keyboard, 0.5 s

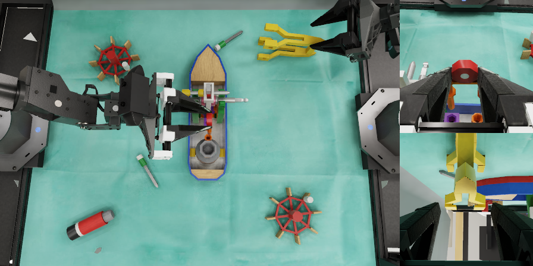R 269 589 340, -73 68 8, -9 1 -100, 46. L 3 508 122, 97 25 0, 0 -3 -100, 23. Camera 687, -1 98 19, 100 1 0

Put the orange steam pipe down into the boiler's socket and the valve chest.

R> x1 L> f6 x13
